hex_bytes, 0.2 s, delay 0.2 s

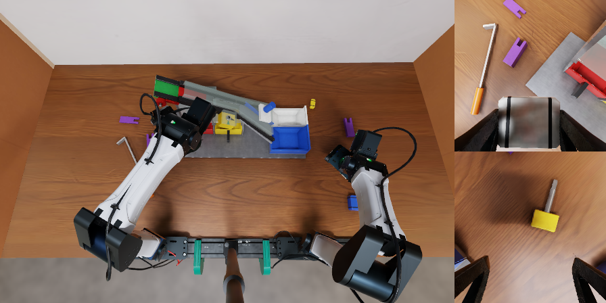R 391 794 225, 26 92 31, 69 4 -72, 75. L -173 676 272, -43 83 36, 77 13 62, 52. Camera 891, -1 95 32, 100 1 0

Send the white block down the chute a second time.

81D82C89A7A979888D3768D38117607BE82889DE39
